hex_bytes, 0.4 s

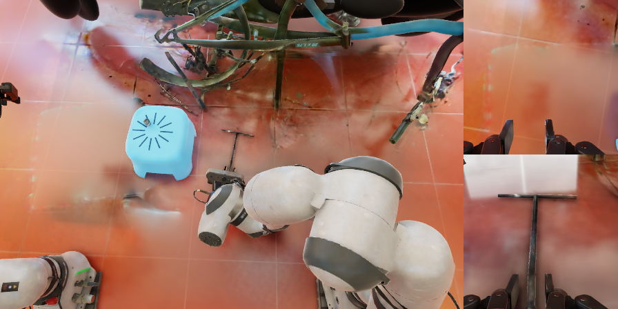R -16 1018 290, 15 64 75, 98 -1 -19, 30. L -658 700 415, -2 98 21, 99 0 12, 36. Camera 1034, -1 94 33, 100 1 0

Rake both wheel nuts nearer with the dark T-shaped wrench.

7D0800824800800800A7A800800800800800800988
